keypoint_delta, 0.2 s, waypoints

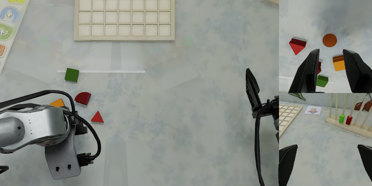R 241 576 117, -16 32 94, 99 1 17, 82. L -145 643 18, -3 100 1, -98 -3 -18, 32. Camera 686, 0 99 13, 100 0 0

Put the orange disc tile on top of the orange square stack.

R501500500499501499499501499 L499504499506500502497499500
